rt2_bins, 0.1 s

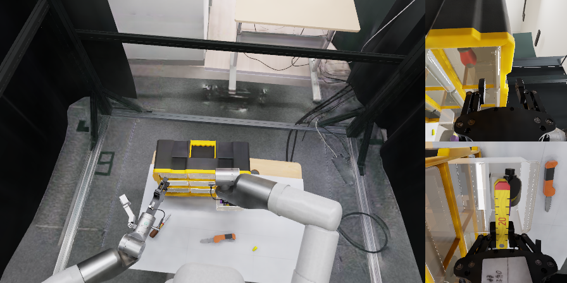R 425 -24 239, 9 -5 -99, -99 -9 -9, 16. L 428 218 295, 96 -27 1, -1 -1 100, 44. Camera 56 15 1346, 48 3 -87, 10 -99 2

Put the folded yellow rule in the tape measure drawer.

0 129 127 128 127 128 128 255 129 129 128 127 129 128 91
